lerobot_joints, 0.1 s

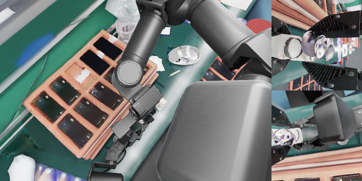R joints -88 -33 101 -127 -149 66 -71, 217 -78 163, 1 -3 -100, 96 -28 2, 42. L joints -16 43 -65 -111 17 6 -32, 212 -96 76, -8 -93 -37, -100 7 2, 43. Camera 163 56 844, 18 -30 -94, -86 -52 0
{"right_j1.pos": -87.9, "right_j2.pos": -32.9, "right_j3.pos": 101.1, "right_j4.pos": -126.6, "right_j5.pos": -149.0, "right_j6.pos": 66.4, "right_j7.pos": -70.7, "right_grip.pos": 39, "left_j1.pos": -15.6, "left_j2.pos": 43.4, "left_j3.pos": -64.9, "left_j4.pos": -111.1, "left_j5.pos": 16.7, "left_j6.pos": 6.0, "left_j7.pos": -31.8, "left_grip.pos": 40}

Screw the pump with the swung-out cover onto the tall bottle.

{"right_j1.pos": -86.8, "right_j2.pos": -33.1, "right_j3.pos": 102.0, "right_j4.pos": -127.8, "right_j5.pos": -147.8, "right_j6.pos": 63.6, "right_j7.pos": -72.1, "right_grip.pos": 26, "left_j1.pos": -15.6, "left_j2.pos": 43.4, "left_j3.pos": -64.9, "left_j4.pos": -111.1, "left_j5.pos": 16.7, "left_j6.pos": 6.0, "left_j7.pos": -31.8, "left_grip.pos": 25}
